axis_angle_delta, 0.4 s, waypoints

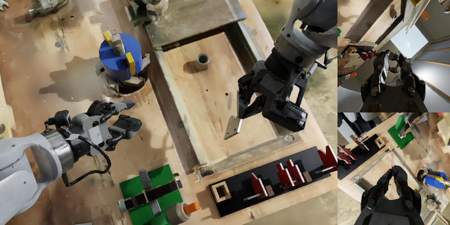R 374 -160 185, -33 58 -75, 60 74 31, 5. L 434 55 213, 35 -82 -46, 75 -5 65, 22. Camera 223 42 798, 30 -9 -95, -29 -96 0

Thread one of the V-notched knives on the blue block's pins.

right position: 2.7 4.4 0.6; rotation: 0.42 0.08 -0.90 12.8; gripper: 0.0
left position: -0.6 -0.6 -0.1; rotation: -0.57 0.75 0.33 13.8; gripper: 2.2
